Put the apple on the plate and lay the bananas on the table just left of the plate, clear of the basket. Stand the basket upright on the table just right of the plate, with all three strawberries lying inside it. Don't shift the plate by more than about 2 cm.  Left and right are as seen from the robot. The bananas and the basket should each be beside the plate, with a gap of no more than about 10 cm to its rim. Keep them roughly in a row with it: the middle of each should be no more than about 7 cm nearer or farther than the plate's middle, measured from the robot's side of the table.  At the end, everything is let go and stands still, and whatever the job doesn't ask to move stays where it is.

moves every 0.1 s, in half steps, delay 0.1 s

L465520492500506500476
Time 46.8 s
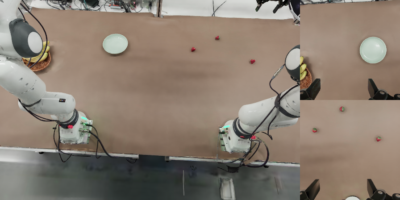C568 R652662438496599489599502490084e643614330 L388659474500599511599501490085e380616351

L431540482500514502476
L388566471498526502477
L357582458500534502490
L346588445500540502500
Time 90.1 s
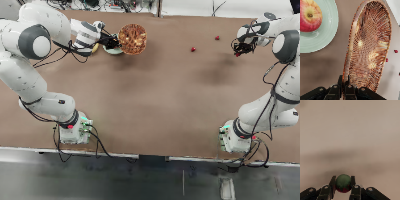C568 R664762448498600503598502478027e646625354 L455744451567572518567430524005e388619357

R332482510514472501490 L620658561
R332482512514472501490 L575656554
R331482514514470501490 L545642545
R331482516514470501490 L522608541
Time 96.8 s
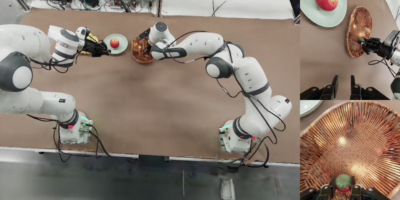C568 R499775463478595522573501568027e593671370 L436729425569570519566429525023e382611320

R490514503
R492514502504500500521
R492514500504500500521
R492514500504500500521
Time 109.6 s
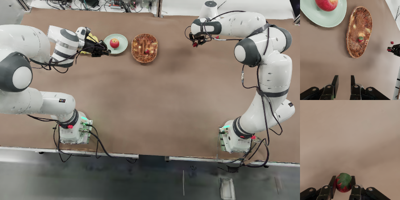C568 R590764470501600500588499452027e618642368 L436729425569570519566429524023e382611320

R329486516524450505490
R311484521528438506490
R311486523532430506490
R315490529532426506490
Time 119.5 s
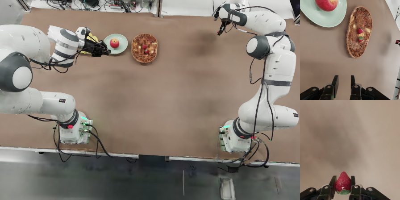C568 R645766502501600502545498589027e648666385 L436729425569570519566429524023e382611320

R503488482494502502490
R503488482494502502490
R503488482494502502490
R503488482
R503488484
R501488488
R498492492
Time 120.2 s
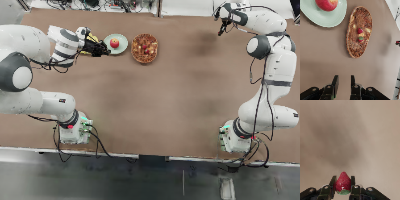C568 R646765501501600500545500589027e649666385 L436729425569570519566429524023e382611320

R496496492
R494500492
R496500492
R496500494
R496498494
R496498494
R498498496
R498498496
R498498496
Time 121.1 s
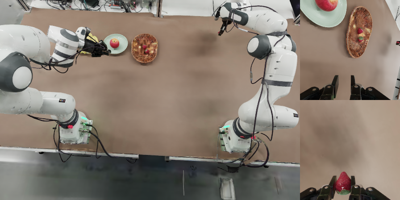C568 R646765501501600499545500589027e649665385 L436729425569570519566429524023e382611320

R498498496
R496498496
R496498496
R496498496
R496498496
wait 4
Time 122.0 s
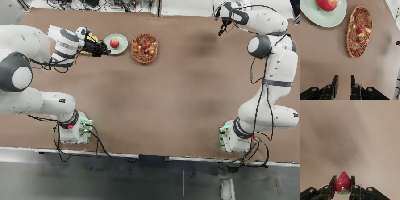C568 R645764500500600499545501589027e649665385 L436729425569570519566429524023e382611320

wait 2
R462500498502506502490
R421498493504510506490
R369496490506518508490
R333492486509524510490
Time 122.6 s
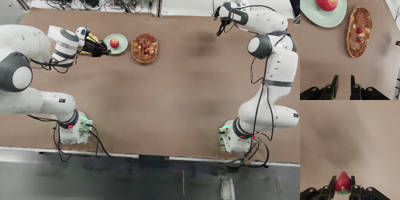C568 R640764499497600499547502588027e648663384 L436729425569570519566429524023e382611320

R315490483509530511490
R313490481509534511490
R319492483511536513490
R325494484511538515490
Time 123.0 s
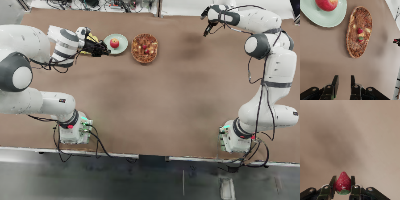C568 R612763496490599503559504581027e640659382 L436729425569570519566429524023e382611320

R327494484511540517490
R327494484511542519490
R327492486513544519490
R325492486513544519490
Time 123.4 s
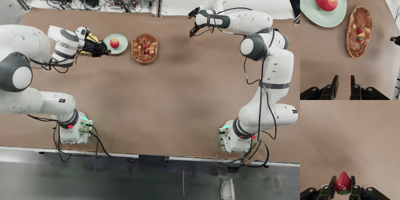C568 R584762493482598510573507568027e632656380 L436729425569570519566429524023e382611320

R323492487511542519490
R323492487511542519490
R323492491511542519490
R323492495513542517490
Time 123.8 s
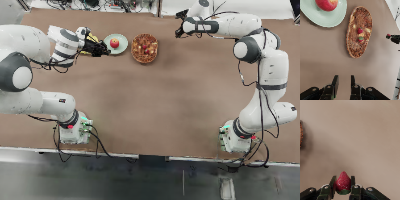C568 R556760489474595519584513552027e622655378 L436729425569570519566429524023e382611320

R322496499513540517490
R318500503513538517490
R312508509513536517490
R306516514513534517490
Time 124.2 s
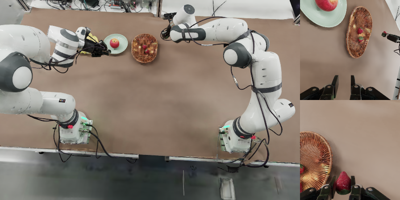C568 R534758485472592526591517537027e611656374 L436729425569570519566429524023e382611320

R321540519515528515490
R335562522515524515490
R382582529513516511490
R424592533512510507490
